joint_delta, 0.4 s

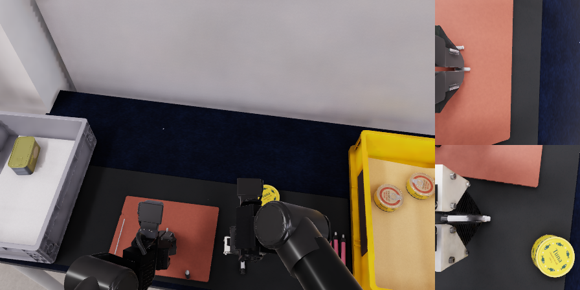R joints -43 -1 47 -44 -73 54 -41, 500 -29 17, 21 4 -98, 13 -99 -1, 10. L joints -11 13 -26 -73 35 32 25, 509 177 18, 64 2 -77, 3 -100 0, 5. Camera 167 -16 1001, 54 9 -83, 16 -99 0

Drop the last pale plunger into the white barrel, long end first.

R544462484391479509446490 L505493533450546555545495
